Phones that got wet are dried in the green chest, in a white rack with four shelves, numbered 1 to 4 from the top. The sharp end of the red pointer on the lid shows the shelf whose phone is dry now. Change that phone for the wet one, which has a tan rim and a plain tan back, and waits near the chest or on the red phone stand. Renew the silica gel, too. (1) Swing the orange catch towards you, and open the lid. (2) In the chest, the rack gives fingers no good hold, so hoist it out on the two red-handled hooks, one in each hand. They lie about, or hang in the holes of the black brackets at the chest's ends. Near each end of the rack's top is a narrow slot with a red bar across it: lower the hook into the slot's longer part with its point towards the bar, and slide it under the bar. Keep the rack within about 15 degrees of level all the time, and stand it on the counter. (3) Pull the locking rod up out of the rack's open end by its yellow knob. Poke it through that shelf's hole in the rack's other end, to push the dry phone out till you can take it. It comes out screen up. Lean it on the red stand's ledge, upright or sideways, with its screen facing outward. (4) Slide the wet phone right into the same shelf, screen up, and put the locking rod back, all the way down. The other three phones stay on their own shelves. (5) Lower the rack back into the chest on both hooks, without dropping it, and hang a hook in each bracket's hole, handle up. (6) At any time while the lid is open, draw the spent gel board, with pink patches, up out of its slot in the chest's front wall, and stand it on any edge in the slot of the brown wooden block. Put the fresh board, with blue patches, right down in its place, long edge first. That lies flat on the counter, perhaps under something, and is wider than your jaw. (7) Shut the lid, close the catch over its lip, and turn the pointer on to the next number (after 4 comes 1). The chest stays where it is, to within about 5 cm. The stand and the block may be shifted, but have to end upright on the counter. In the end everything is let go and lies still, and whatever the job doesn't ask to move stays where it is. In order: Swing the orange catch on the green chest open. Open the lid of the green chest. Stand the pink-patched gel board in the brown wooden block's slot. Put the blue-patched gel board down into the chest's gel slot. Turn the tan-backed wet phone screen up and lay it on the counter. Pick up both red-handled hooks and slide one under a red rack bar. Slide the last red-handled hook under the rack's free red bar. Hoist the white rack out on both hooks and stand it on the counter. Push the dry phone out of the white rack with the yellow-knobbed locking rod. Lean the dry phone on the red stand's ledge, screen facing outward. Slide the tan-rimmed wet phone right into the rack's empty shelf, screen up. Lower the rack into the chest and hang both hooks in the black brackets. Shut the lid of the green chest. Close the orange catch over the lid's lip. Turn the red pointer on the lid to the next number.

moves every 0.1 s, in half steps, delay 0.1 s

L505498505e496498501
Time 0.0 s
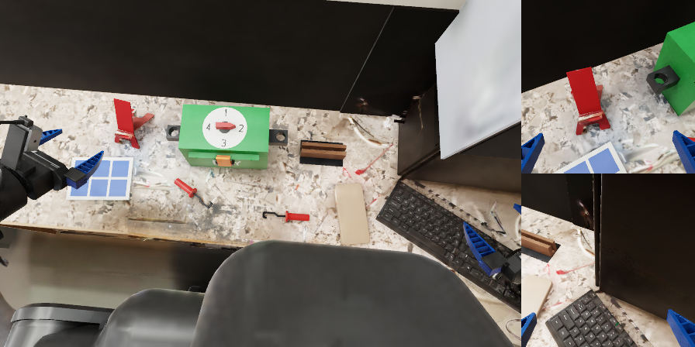C575 R611660270475559577595498532102e594617160 L408668311538561569588498453102e408647208

L521492519501500496500e487490506
L543484535501502492500e473480510
L567482546498504486500e460470517
L587486547496506482500e451460523
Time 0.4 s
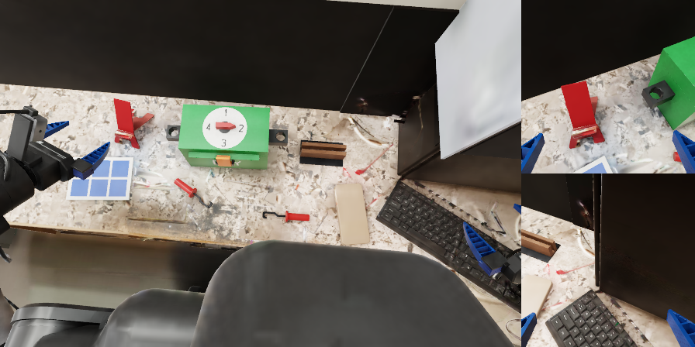C575 R611660270475559577595498532102e594617160 L414665317541559570588494454102e404644209

L604496539491506477500e447452525
L614512523484504474500e447444527
L613528503476502471500e447438527
L607542482470498470500e451434529
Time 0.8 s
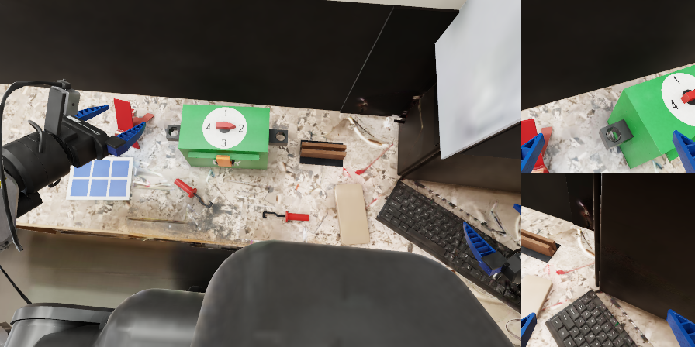C575 R611660270475559577595498532102e594617160 L434665324552555565585474454102e394634214

L590554466466494470500e455432528
L570564452462490473500e461432527
L547568445461486477500e469436524
L529562444463484481500e475442521
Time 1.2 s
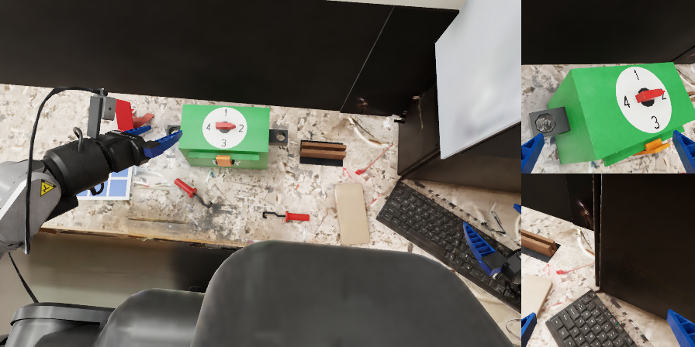C575 R611660270475559577595498532102e594617160 L451675318560557555579446470102e385621220

L513554448468484484500e482450518
L502542457475488491500e488462514
L498526472485492496500e493476507
L498510488496498499500e496490503
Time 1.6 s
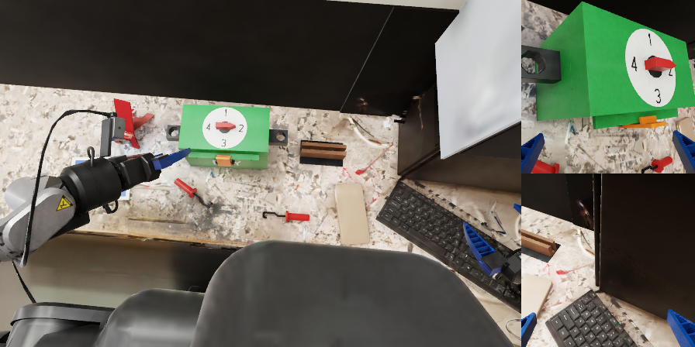C575 R611660270475559577595498532102e594617160 L454684310561562550575434490102e382612223

L499504496
hold
hold
hold
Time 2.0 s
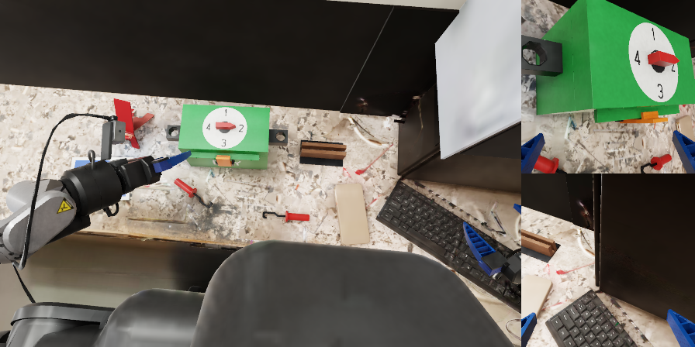C575 R611660270475559577595498532102e594617160 L454685308561562549574434491102e382612223

hold
L506500499494490489484
L514498498491482475484
L518500496490478469474
L516500498490476471482
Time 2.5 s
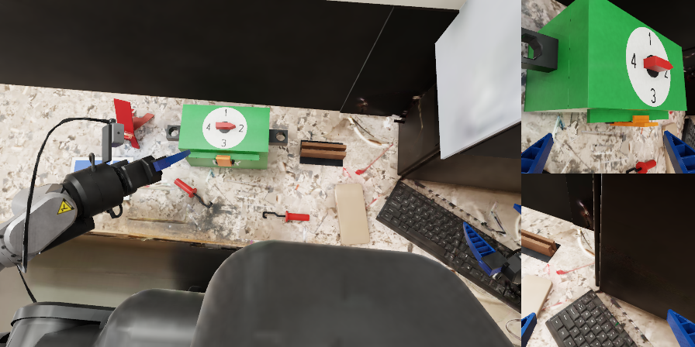C575 R611660270475559577595498532102e594617160 L456684308564557552567426500084e383615221

L516500498488476473478
L518500498488476473487
L520500495486476474486
L519502493487474476492
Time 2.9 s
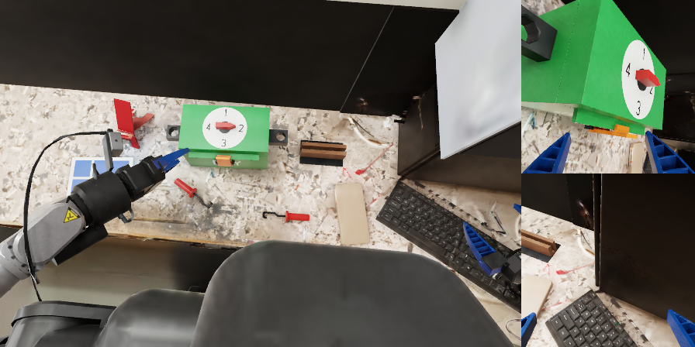C575 R611660270475559577595498532102e594617160 L459684309564549559550415517058e384619217

L520502495487474479495
L521502493486474482500
L521500493484474486500
L519506491480472486500
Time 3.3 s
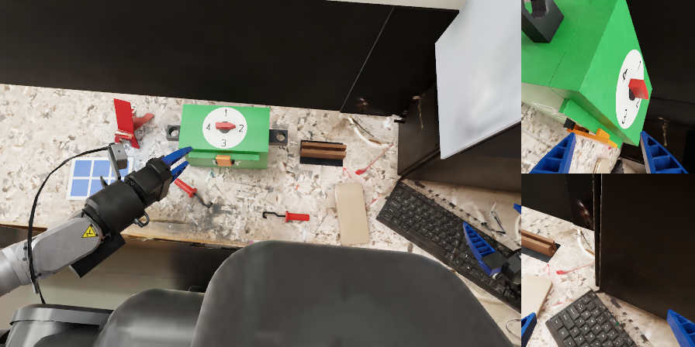C575 R611660270475559577595498532102e594617160 L462684309559545567530411534051e382613225

L523502493480474486500
L524500495480472488500
L524498497477472491500
L528498494475474491500
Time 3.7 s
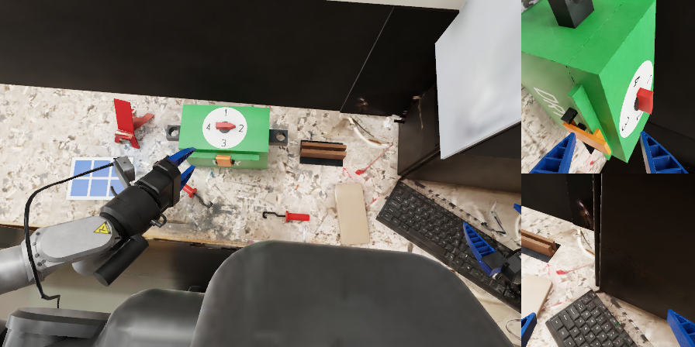C575 R611660270475559577595498532102e594617160 L465685308547552571514416552051e383612234

L530496496477478497500
L530498496478480499500
L524496499484488498500
L522496499486492502500
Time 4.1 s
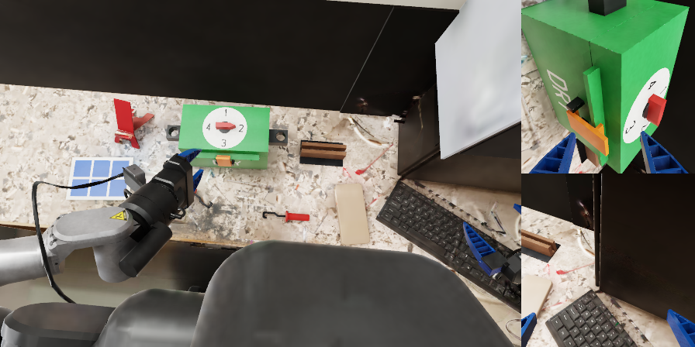C575 R611660270475559577595498532102e594617160 L469686307536563569503425567051e386615242

L518500498485492508500
L526496497485494506500
L520496497488494504500
L518496498491496507500
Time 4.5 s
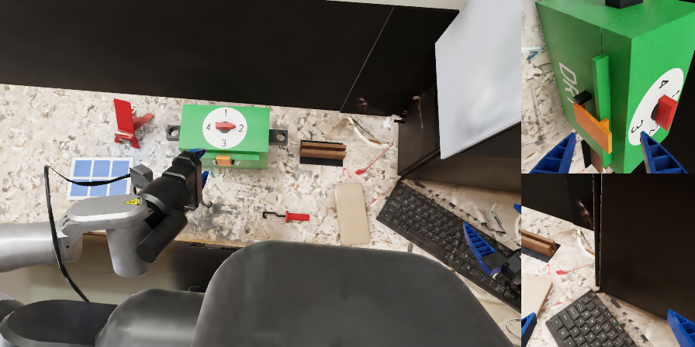C575 R611660270475559577595498532102e594617160 L472686306529572563502433574051e390618249

L516498498491500509500
L518498500493500507500
L514498500495500509500
L514500498495500509500
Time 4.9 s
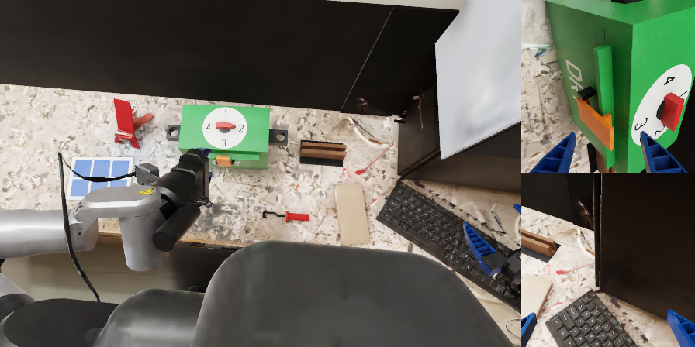C575 R611660270475559577595498532102e594617160 L474686306523577559505438578051e394621254

L514500498495500507500
L510500499495500505500
L510500499495502507500
L510500499497502508500
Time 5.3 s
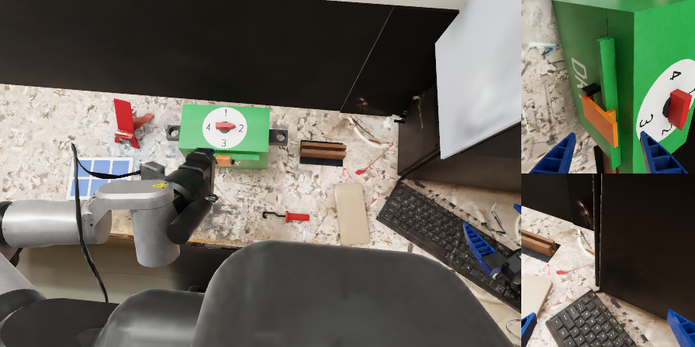C575 R611660270475559577595498532102e594617160 L476686305519581556508442581051e398623259

L514498498497502508500
L512500496495502511500
L512500498495502511500
L512500498495502511500
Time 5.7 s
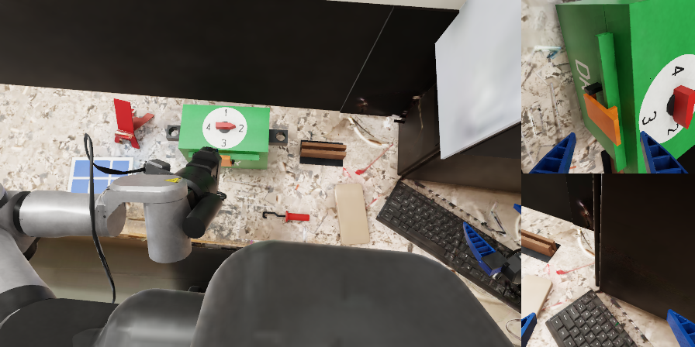C575 R611660270475559577595498532102e594617160 L477686305513583554513445582051e403625263

L512500498497502508500
L508500499
L504500497
hold
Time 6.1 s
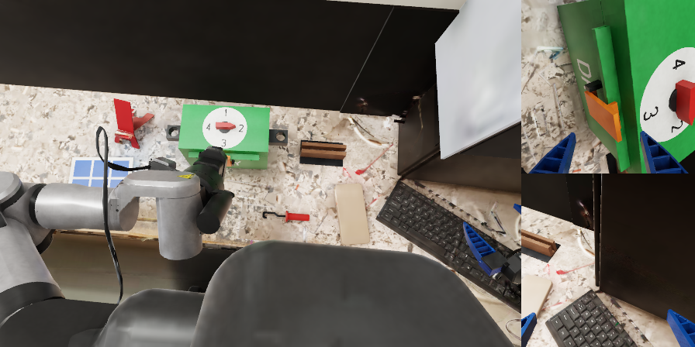C575 R611660270475559577595498532102e594617160 L479686305510585552516447583051e407627266

hold
L502512500
L502524502
L502532502
L502532502
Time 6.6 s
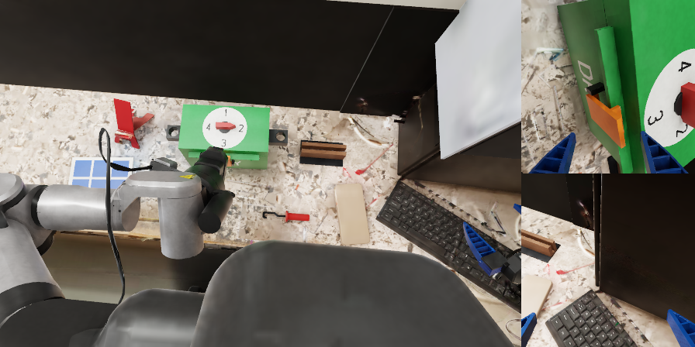C575 R611660270475559577595498532102e594617160 L479689305510585553516447583051e407627266

L502530500
L502524498
L502520498
L500514486
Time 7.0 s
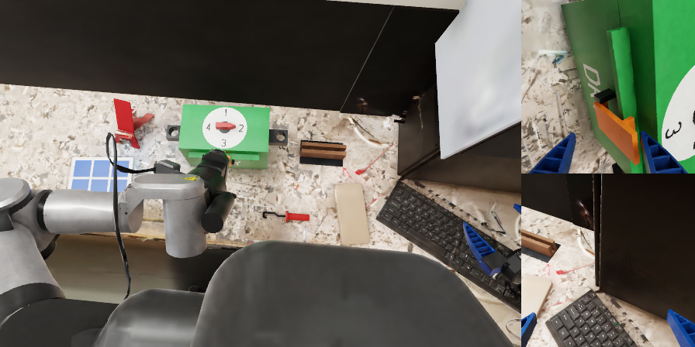C575 R611660270475559577595498532102e594617160 L479694306510585552516447583051e407630264

L499510474
L500508470
L500512470
L500512470
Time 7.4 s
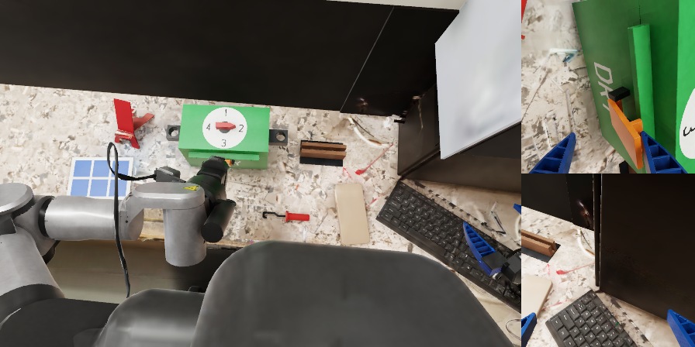C575 R611660270475559577595498532102e594617160 L479696302510584553516446583051e407631262

L500514470
L496488497506498497500
L488462520516498496500
L482466531522498495500
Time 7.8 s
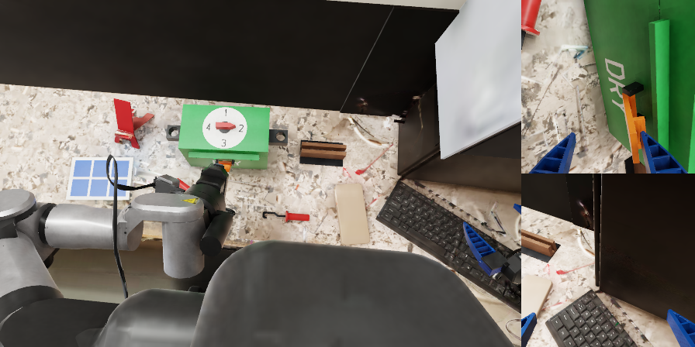C575 R611660270475559577595498532102e594617160 L478695300510583555515444581051e406632260

L481486525522496495500
L482498518520496497500
L482500518520498497506
L481498521520498497506
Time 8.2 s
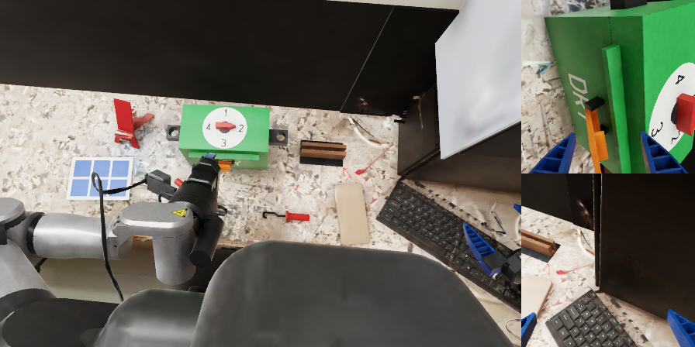C575 R611660270475559577595498532102e594617160 L475691306512572568511431571052e402632256

L478498519520496497500
L485504522516498498500
L489512522510498499500
L489510526510498499500
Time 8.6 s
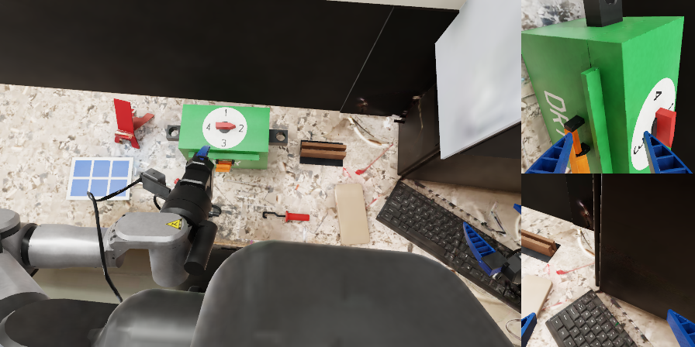C575 R611660270475559577595498532102e594617160 L472690311512562577509422562056e400632253

L491510525510498499500
L494508519506500499500
L500506512
L502504512
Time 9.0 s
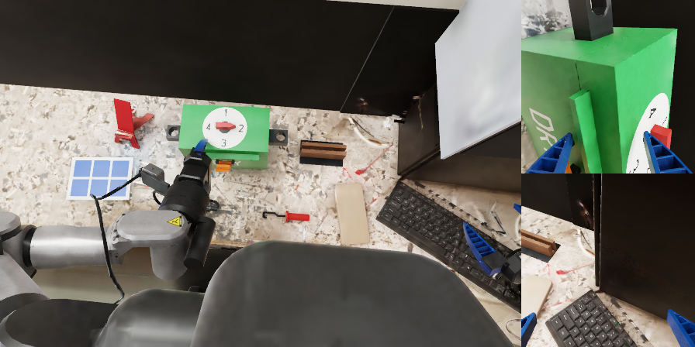C575 R611660270475559577595498532102e594617160 L471692315512558581508419557056e400632252

L501492510
L503480508
L501456510502500500496
L500438512
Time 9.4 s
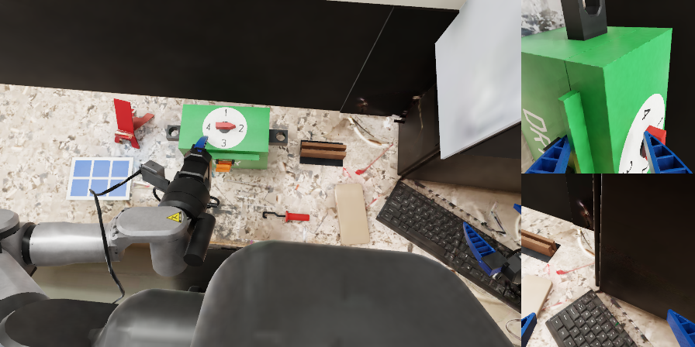C575 R611660270475559577595498532102e594617160 L471690317512558580508419558056e400631253

L501428522502498500492
L500428532502498500494
L501430542504500499486
L500432548504500499489
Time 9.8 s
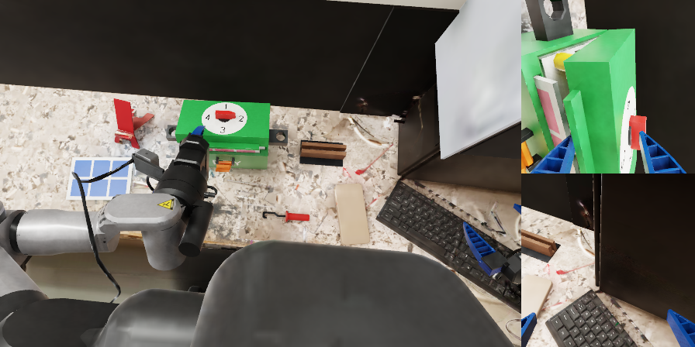C575 R611660270475559577595498532102e594617160 L471678320511559580508419559047e399627257

L501442554502500500482
L502450562502500500487
L501466554496500501490
L501480540492500501500
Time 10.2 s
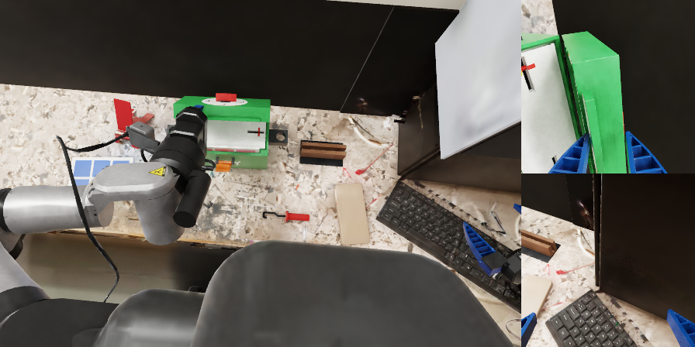C575 R611660270475559577595498532102e594617160 L471669330511560579508420559027e399620263

L500488532490498501500
L500490530488498502500
L499492526490500501500
L501494526488500502500
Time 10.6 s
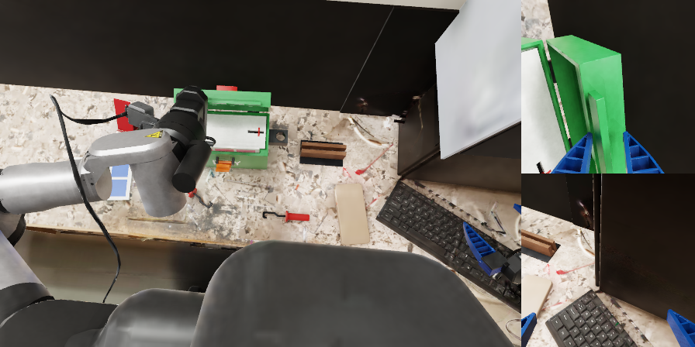C575 R611660270475559577595498532102e594617160 L471666336510566574509425565025e401616267

L502496528484500502500
L504492532482500500500
L504490532484500500500
L504490530488500502500
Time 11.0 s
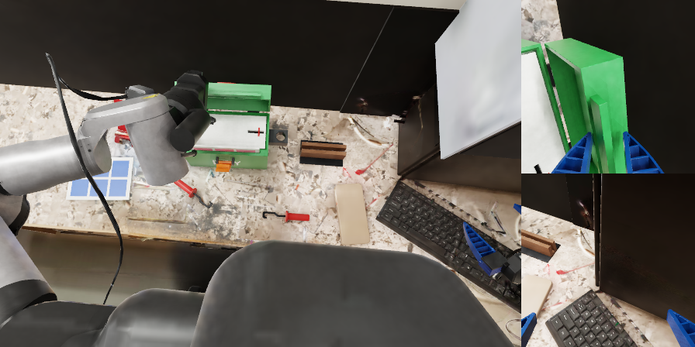C575 R611660270475559577595498532102e594617160 L471667341509575565511434574024e404612272

L506492528488500502500
L505494524488498500500
L505494522490498499500
L505496520492500501500
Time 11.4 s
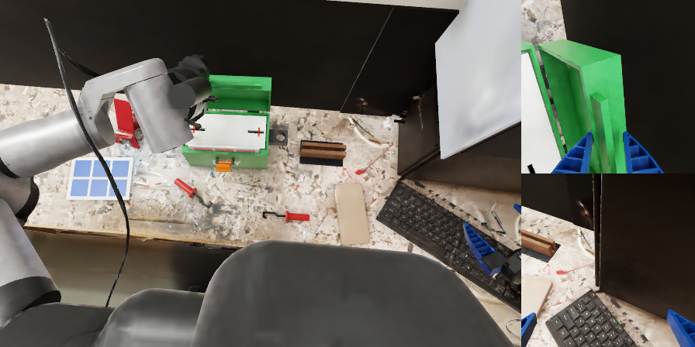C575 R611660270475559577595498532102e594617160 L472666346508581558511441580025e408610276

L504496518492500501500
L504498512494500501500
L502474502
L501450490
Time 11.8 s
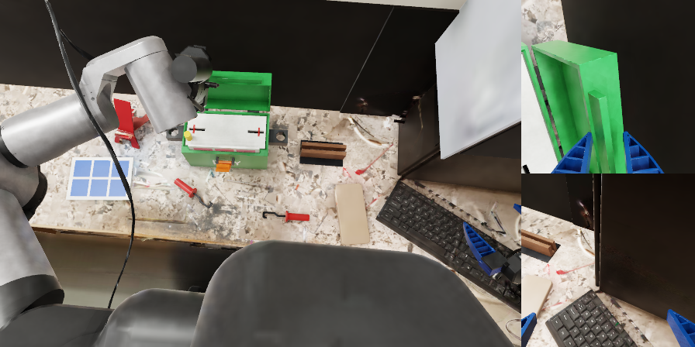C575 R611660270475559577595498532102e594617160 L472665348507584554511446583025e410609278

L501460494
L500484500
hold
hold
